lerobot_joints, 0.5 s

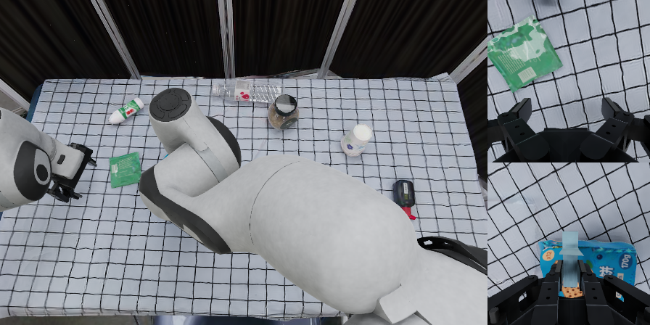R joints 14 28 21 -112 -13 138 115, 514 98 112, 0 1 -100, -89 45 0, 18. L joints 31 20 -12 -132 2 150 77, 494 413 68, -1 -6 -100, -97 24 -1, 85. Camera 261 -35 858, 35 2 -94, 3 -100 -1
{"right_j1.pos": 14.2, "right_j2.pos": 28.0, "right_j3.pos": 20.7, "right_j4.pos": -111.8, "right_j5.pos": -13.5, "right_j6.pos": 137.6, "right_j7.pos": 114.5, "right_grip.pos": 21, "left_j1.pos": 31.3, "left_j2.pos": 19.8, "left_j3.pos": -11.8, "left_j4.pos": -132.0, "left_j5.pos": 2.3, "left_j6.pos": 149.6, "left_j7.pos": 77.2, "left_grip.pos": 100}

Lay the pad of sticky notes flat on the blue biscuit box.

{"right_j1.pos": 17.2, "right_j2.pos": 36.5, "right_j3.pos": 20.3, "right_j4.pos": -98.0, "right_j5.pos": -16.0, "right_j6.pos": 131.7, "right_j7.pos": 117.7, "right_grip.pos": 0, "left_j1.pos": 31.3, "left_j2.pos": 19.8, "left_j3.pos": -11.8, "left_j4.pos": -132.0, "left_j5.pos": 2.3, "left_j6.pos": 149.6, "left_j7.pos": 77.2, "left_grip.pos": 100}
